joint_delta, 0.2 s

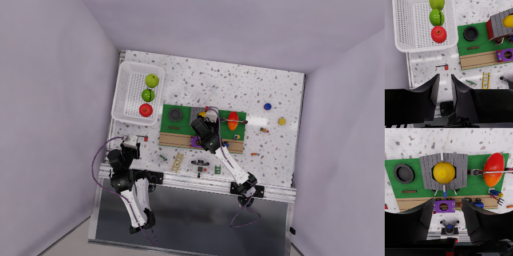R joints 46 115 116 -68 21 43, 339 -6 184, 51 0 -86, -2 -100 -2, 61. L joints 25 46 61 -60 24 22, 205 338 239, 76 -9 -65, -12 -99 -1, 27. Camera 274 52 1429, 4 1 -100, 13 -99 -1

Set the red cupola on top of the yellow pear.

R374531533478427379499
